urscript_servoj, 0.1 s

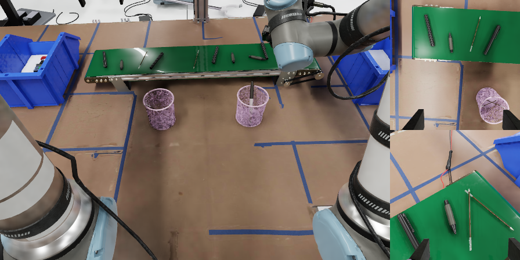R joints 98 -70 119 -171 -115 34, 603 -273 118, 49 -36 -80, -56 -83 3, 89. L joints -89 -93 -91 -86 90 -2, 520 250 316, 0 0 -100, 6 -100 0, 89. Camera -123 23 614, 63 1 -78, -1 -100 -3
servoj([1.7072, -1.2139, 2.0820, -2.9773, -2.0093, 0.5993]) # right
rq_move(0) # right
servoj([-1.5525, -1.6208, -1.5894, -1.4940, 1.5722, -0.0396]) # left
rq_move(0) # left

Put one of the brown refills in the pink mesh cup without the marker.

servoj([1.7129, -1.1853, 2.1163, -3.0734, -2.0421, 0.6434]) # right
